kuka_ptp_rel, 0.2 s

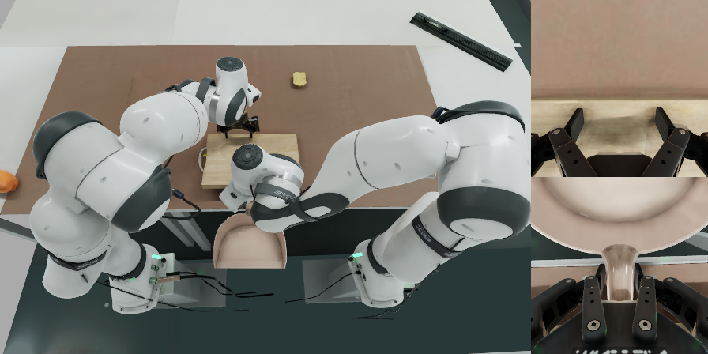R joints 46 -2 22 -145 -2 145 -108, 163 21 15, 2 0 -100, 3 100 0, 40. L joints 72 -22 -113 -126 -28 133 -19, 428 65 26, 0 -1 -100, -1 -100 1, 87. Camera -168 -1 920, 43 -3 -90, -2 -100 2

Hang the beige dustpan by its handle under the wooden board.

R: PTP_REL {A1 -0.48, A2 0.71, A3 -0.29, A4 0.65, A5 -0.42, A6 -0.21, A7 -0.35}
R: GRIP(0.0)
L: PTP_REL {A1 -1.32, A2 0.99, A3 1.61, A4 0.51, A5 1.50, A6 -1.16, A7 -1.01}
L: GRIP(87.6)
